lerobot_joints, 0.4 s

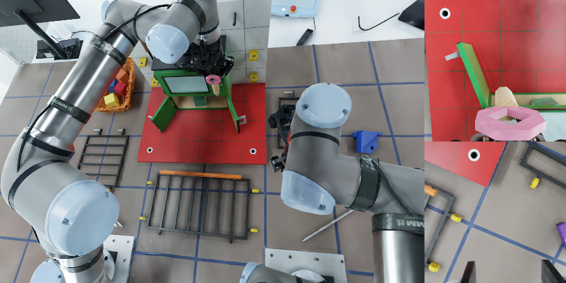R joints 79 -112 119 -98 -90 -36, 355 -305 260, 0 0 -100, 42 -91 0, 64. L joints -116 -130 -43 -98 91 -205, 626 -75 294, 0 1 -100, 0 100 1, 22. Camera 160 -198 895, 37 18 -91, 7 -98 -16
{"right_j1.pos": 78.6, "right_j2.pos": -112.1, "right_j3.pos": 118.7, "right_j4.pos": -98.2, "right_j5.pos": -89.7, "right_j6.pos": -36.3, "right_grip.pos": 73, "left_j1.pos": -116.4, "left_j2.pos": -129.7, "left_j3.pos": -42.9, "left_j4.pos": -98.2, "left_j5.pos": 90.9, "left_j6.pos": -205.2, "left_grip.pos": 25}

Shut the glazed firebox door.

{"right_j1.pos": 78.6, "right_j2.pos": -112.1, "right_j3.pos": 118.7, "right_j4.pos": -98.2, "right_j5.pos": -89.7, "right_j6.pos": -36.3, "right_grip.pos": 73, "left_j1.pos": -116.3, "left_j2.pos": -129.7, "left_j3.pos": -42.9, "left_j4.pos": -97.9, "left_j5.pos": 90.9, "left_j6.pos": -205.3, "left_grip.pos": 4}
